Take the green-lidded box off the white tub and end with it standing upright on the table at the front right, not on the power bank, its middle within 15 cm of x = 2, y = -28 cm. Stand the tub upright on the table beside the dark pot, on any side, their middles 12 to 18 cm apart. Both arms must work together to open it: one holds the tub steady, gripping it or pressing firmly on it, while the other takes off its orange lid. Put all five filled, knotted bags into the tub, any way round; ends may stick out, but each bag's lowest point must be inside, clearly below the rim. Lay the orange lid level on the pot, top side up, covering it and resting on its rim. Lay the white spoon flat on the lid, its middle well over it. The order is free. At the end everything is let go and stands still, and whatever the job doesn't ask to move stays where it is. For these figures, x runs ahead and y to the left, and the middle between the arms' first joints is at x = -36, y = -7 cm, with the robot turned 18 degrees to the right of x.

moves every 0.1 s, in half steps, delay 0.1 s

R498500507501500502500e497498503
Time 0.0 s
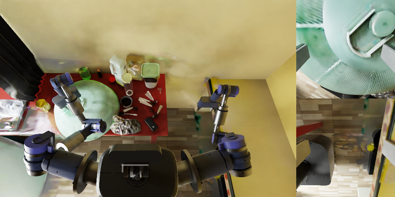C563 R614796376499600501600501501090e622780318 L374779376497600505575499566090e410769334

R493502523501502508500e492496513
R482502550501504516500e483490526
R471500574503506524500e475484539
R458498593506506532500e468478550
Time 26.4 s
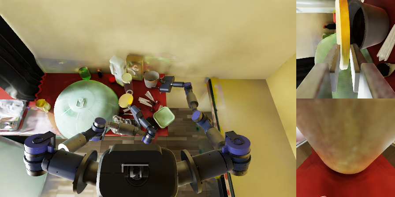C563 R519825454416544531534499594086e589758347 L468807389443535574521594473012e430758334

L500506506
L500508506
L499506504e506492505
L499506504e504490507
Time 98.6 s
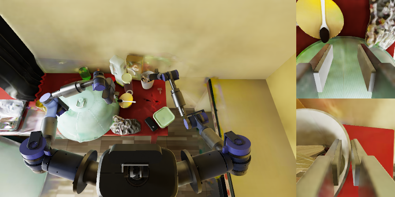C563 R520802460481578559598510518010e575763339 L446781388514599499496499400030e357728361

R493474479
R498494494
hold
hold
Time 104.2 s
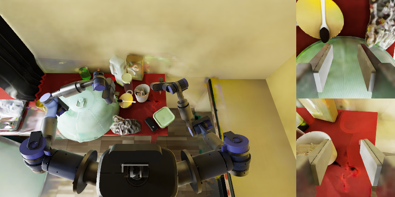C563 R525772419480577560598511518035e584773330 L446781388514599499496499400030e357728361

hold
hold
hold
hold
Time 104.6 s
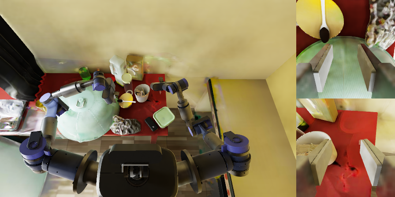C563 R525772419480577560598511518035e584773330 L446781388514599499496499400030e357728361

hold
hold
hold
hold
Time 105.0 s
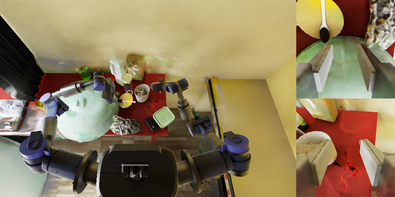C563 R525772419480577560598511518035e584773330 L446781388514599499496499400030e357728361

done
